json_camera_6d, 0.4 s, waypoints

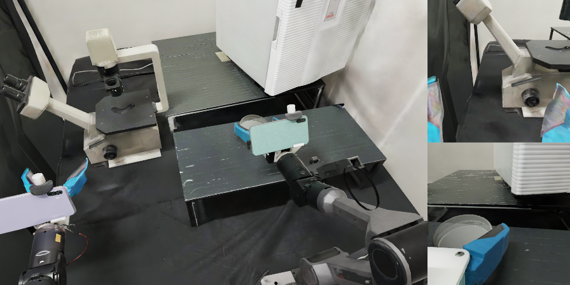R 129 -57 845, -23 -59 78, 97 -18 15, 109. L -404 59 719, -28 -66 70, 96 -22 17, 109. Camera 776, -1 -66 -75
{"right": {"position": [0.129, -0.057, 0.845], "rotation": [-0.051, -0.789, -0.612, 0.971, -0.182, 0.154], "gripper": 0.109}, "left": {"position": [-0.404, 0.059, 0.719], "rotation": [-0.039, -0.719, -0.694, 0.961, -0.218, 0.173], "gripper": 0.109}}

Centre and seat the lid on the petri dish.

{"right": {"position": [0.128, -0.056, 0.849], "rotation": [-0.050, -0.790, -0.611, 0.971, -0.181, 0.154], "gripper": 0.108}, "left": {"position": [-0.414, 0.053, 0.709], "rotation": [-0.022, -0.697, -0.717, 0.954, -0.229, 0.193], "gripper": 0.109}}
